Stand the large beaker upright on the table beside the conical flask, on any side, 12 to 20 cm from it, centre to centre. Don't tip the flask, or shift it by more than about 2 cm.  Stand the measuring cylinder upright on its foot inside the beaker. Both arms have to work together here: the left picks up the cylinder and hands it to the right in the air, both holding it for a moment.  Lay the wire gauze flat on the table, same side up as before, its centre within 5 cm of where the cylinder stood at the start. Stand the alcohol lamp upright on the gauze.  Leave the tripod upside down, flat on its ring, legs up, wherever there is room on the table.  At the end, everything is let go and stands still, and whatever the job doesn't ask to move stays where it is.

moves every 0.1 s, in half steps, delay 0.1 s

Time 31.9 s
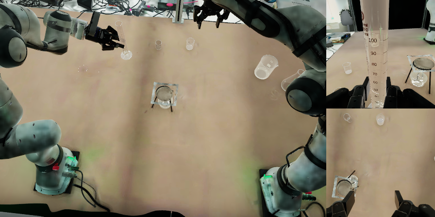C565 R550692430500600500599500511070e617649338 L459740447593535488487502401030e376644362

L567480482496494507490
L579482482496494507490
L561482485496494507490
L565484486496494507490
L568484485494494506490
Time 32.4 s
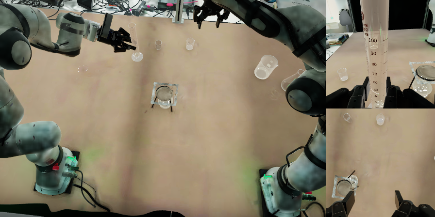C565 R550692430500600500599500511070e617649338 L473739444593535488487503401030e380643361

L579484484494494506490
L561486488494494506490
L568488489494494506490
L573488492495494504490
L584488494495494504490
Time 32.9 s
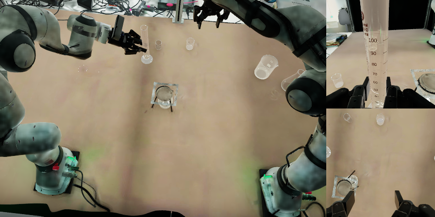C565 R550692430500600500599500511070e617649338 L488739440593536489487502401030e384643361

L567488498495494504490
L574486502496496503490
L579484505496496503490
L591484505496494503490
L576484508495494502490
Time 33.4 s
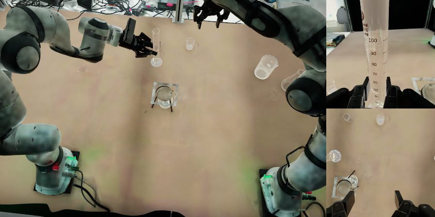C565 R550692430500600500599500511070e617649338 L500739437592537489487502401030e388644362

L581484506496494500490
L583484507496494500490
L594484508497494501490
L575484509497494501490
L580482508496494500490
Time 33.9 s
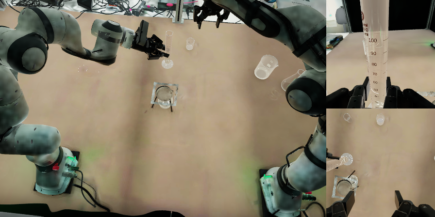C565 R550692430500600500599500511070e617649338 L515739434592537489487502401030e393647365

L585482508496494500490
L596482508495494502490
L579482510495494502490
L585482508496494500490
L586482509497494501490
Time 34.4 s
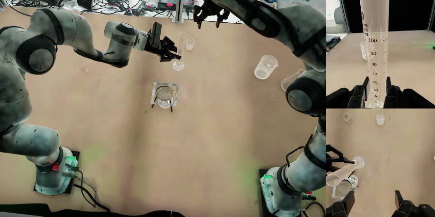C565 R550692430500600500599500511070e617649338 L528739432592538489487501401030e399651367

L591482509497494501490
L579482510497494501490
L575482509497494501490
L564482512497494501490
L559482514
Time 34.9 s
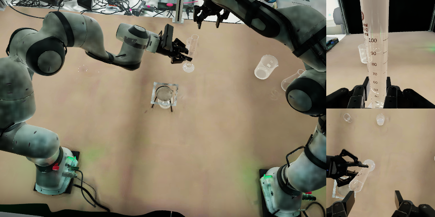C565 R550692430500600500599500511070e617649338 L542740429592538489488501401030e405655370

L551482515
L545482514
L538482514
L535482515
L533482514
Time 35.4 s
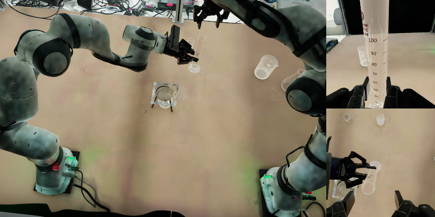C565 R550692430500600500599500511070e617649338 L548740429592537490489501401030e408658371

L532482513
L533482511
L527482513
L520482513
L515480515
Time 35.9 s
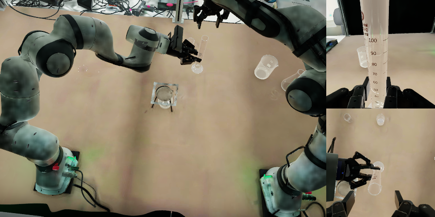C565 R550692430500600500599500511070e617649338 L551740428592537490489501401030e410660371

L512480516
L510480515
L511482513
L511482513
L511482513
L511482513
L511482513
L511482513
L510484510
L507488508
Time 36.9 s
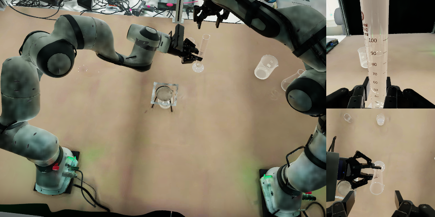C565 R550692430500600500599500511070e617649338 L552738430592537491490500401030e411660371

L503496504
hold
hold
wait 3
R505520496
R509542491
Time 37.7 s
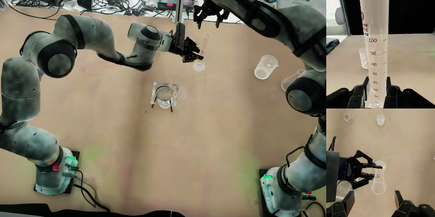C565 R550692431499600500599501511070e617649337 L553737430592538491490500400030e411660371

R513556489
R515558485
R516538484
R514530483
R510522485
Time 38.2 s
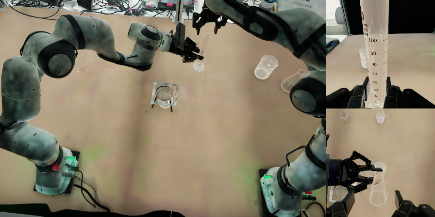C565 R551703431499600499600501510070e619647336 L553738430592538491490500400030e411660371

R509520487
R507518488
R506510489
R505508491
R505508491
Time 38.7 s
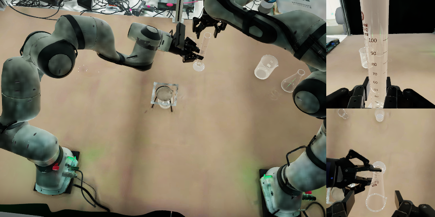C565 R551707430500600499600500510070e620646334 L553738430592538491490500400030e411660371

R504510493
R504510493
R504506493
R504500493
R504494493501498498460
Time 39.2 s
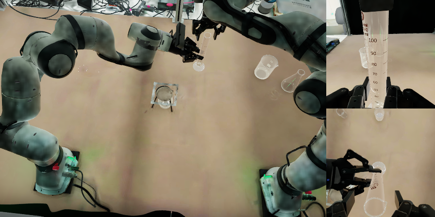C565 R551710430500600499600500510070e620645334 L553738430592538491490500400030e411660371

R504492493503498499460
R504490493503498499460
R504492493503498499460
R504492493501498498460
R503492495501498498461
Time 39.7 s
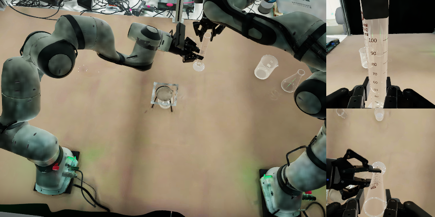C565 R551710430500600500600500510031e620645334 L553738430592538491490500400030e411660371

R503492495501498498470
R503492495501498498470
R503492495501498498470
R503492495
R503492495
R503494495
R503494495
R503496495
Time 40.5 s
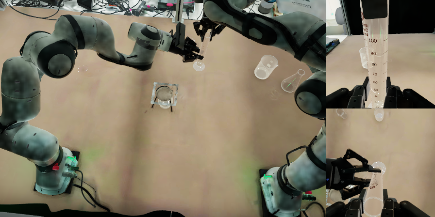C565 R551709430500600500600501510031e620645333 L553737430592538491490500400030e411660371

R503496495
R500498496
R500498496
R502498496
R502498496
R500498496
R500498496
R502498496
R502498496
R500498496
R502498496
R502498496
R502496496
R502496496
R502496496
R502496496
R502496496
R502496496
R502496496
R502496496
R502496496
R502496496
R502496496
R502496496
R502496496 L499502502500500500531
L498502504500500500531
L498502504500500500531
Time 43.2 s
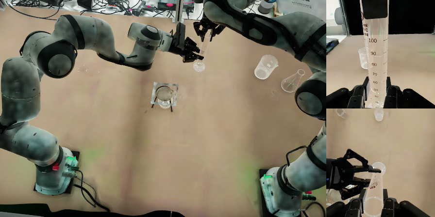C565 R551709429500600500599500511031e621644333 L553738430592538490490500401038e411660371

L501498503500500500522
R503508504 L505492498501500498513
R501512507 L508488498
R501512507 L508488498
R500508509 L508488498
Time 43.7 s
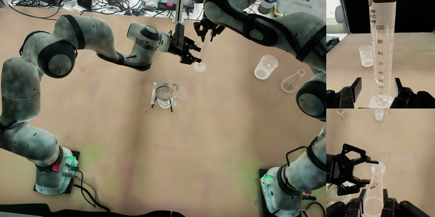C565 R552708428501600500599499511031e621644332 L552739430592538491490499400061e411660371

R499506511 L508488498
R499504511 L508488498
R499504511 L508488498
R499504511 L508488498
R497504510 L507488499
R495504509 L505490503
R493502508 L502494505
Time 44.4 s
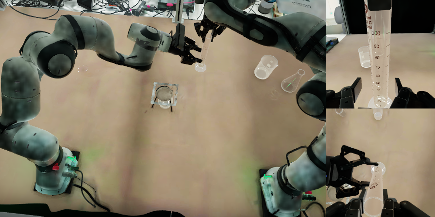C565 R553709428501600500599499511031e621644332 L552738429592538490490499401061e411660371

R492498507 L472496510
R492496507 L443498512
R513496505 L416498508498500499500
R536496501 L396498497496500500500
R554496498 L388498488495500502500
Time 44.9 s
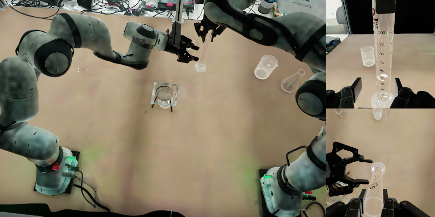C565 R553709429501600499599499510031e621644333 L545738433592537491491498400061e407657370

R547496494 L414498482
R562496491 L423498462489498503480
R573496488 L427498446482496504480
R589498488 L419498435477494505483
R572498485 L434498445481496505493
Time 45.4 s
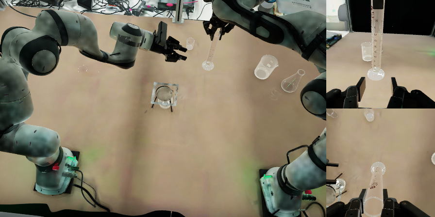C565 R565709432503600500599497511031e625642331 L531738429592537490493490401040e400650366

R573498488 L430496445477494505500
R574500491501500507490 L427494441471492507500
R583500495501500507490 L419494435467492507500
R564500492501500507490 L435494448476494507500
R567500494502500505490 L432494446476492507500
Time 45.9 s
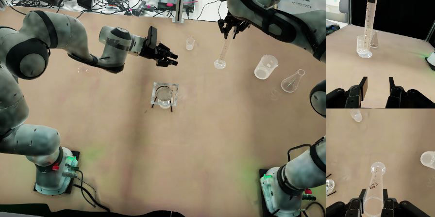C565 R579709434503600500599498510031e629639328 L521738421592538487496477403040e395644359

R569500495 L431492443471490507500
R579500498502498505490 L424494435467490507500
R560500494501498507490 L438494447475492504500
R564500496501500507490 L433492447474492506500
R567500498501500507490 L431492443474492506500
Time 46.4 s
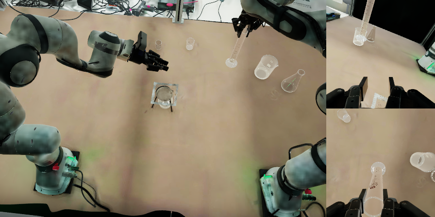C565 R595710437503600499599497510031e633638326 L509738413591538485502460408040e392638349

R577500501502500505490 L425492438468490508500
R558498498502500505490 L439492450477492505500
R560498499503500506490 L434490450476490507500
R562498500502498508490 L432490449474490506500
R574498502502498508490 L425490442469490506500
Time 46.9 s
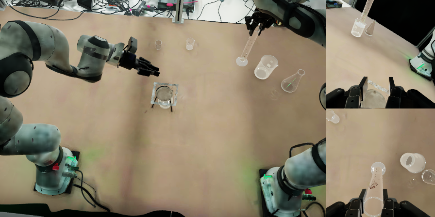C565 R608710439503600499599497510031e636637326 L499738405591538483506447415040e391634340

R557498500502500508490 L438490454477492505500
R561500502503500506490 L439492457474490506500
R563500503503500506490 L440494455472490505500
R572500506502500505490 L435498453469490506500
R554498502502500505490 L448498462477492505500
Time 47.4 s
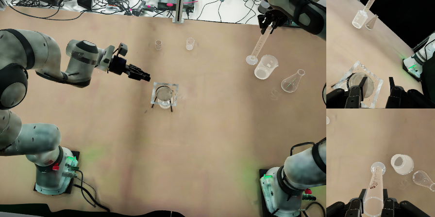C565 R622710442503600499599497510031e638637326 L489738397591537481512434426040e390631330

R559500505503500506490 L450502466476492507500
R560500508503498506490 L454506468474492506500
R571500512503498506490 L452510467468490508500
R553500511502500508490 L460508473477494505500
R556502515502500508490 L462512477476494507500
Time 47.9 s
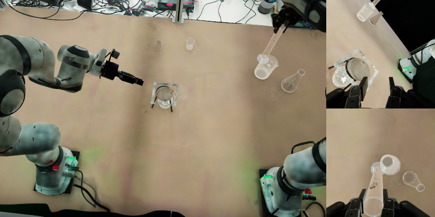C565 R638710444503600499599497510031e642637326 L480741392591536481519423440040e390630325

R560502519503500506490 L468516480474494506500
R570502527502498505490 L467520482468492508500
R553500525503498506490 L474516485475494504500
R527498522503498506490 L475528491469492506500
R501498514502500505490 L476540494462490506500
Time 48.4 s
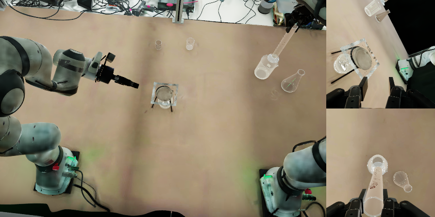C565 R651711445503600499599498510031e644638328 L476744390591536481524416452040e389630325

R486496513502500505490 L477550496455488507500
R483494511502500505490 L478554502458488506500
R484494509502500505490 L482552504462490506500
R484494507502500505490 L488540505475494504500
R483496506502500505490 L492534507479496505500
